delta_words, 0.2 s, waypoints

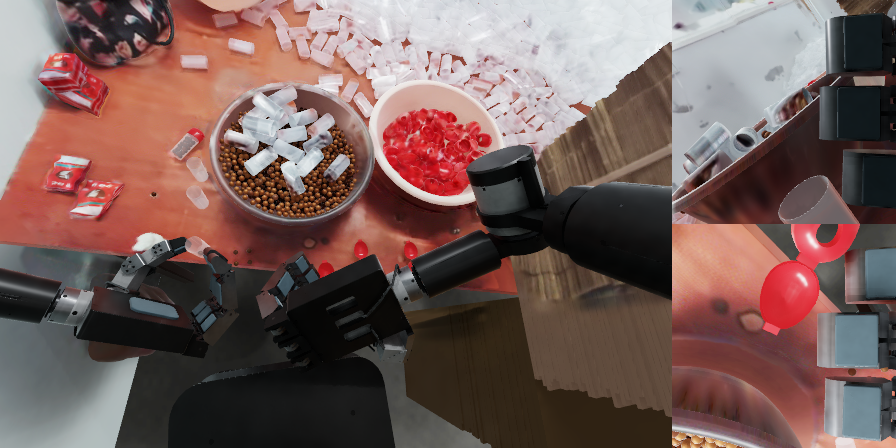R 51 509 53, 2 79 61, 99 6 -11, 21, tips -112 -66 130, -103 -103 126, -70 -110 123, -48 -130 118. L -154 506 122, 32 -8 94, 94 -4 -33, 22, tips -110 68 129, -102 104 125, -71 113 124, -48 131 116. Camera 585, 13 94 32, 99 -13 0

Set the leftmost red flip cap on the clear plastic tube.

R left 1 up 2 near 1 tipaway 0 close 1i500500500m499499500r500500500 L right 0 close 1t500500500i500500501m500500500r500500500
